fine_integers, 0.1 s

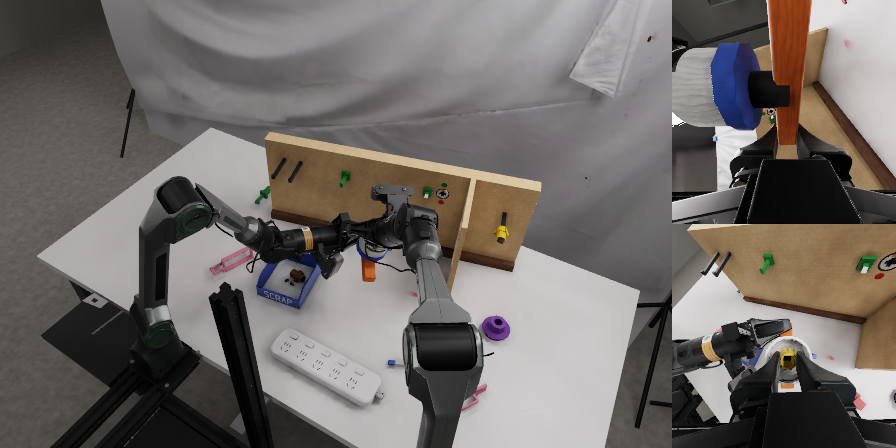R 375 -5 236, 40 50 -77, 57 -79 -21, 21. L 423 54 172, 77 -62 -15, 6 30 -95, 22. Camera -314 -331 1018, 60 38 -70, 53 -85 0
37499,-544,23593,-25372,-7210,-7755,2148,42338,5400,17166,-5963,18584,-13965,2202

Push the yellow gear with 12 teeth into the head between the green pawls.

37506,-536,23555,-25371,-7205,-7765,0,42341,5415,17124,-5963,18584,-13965,0
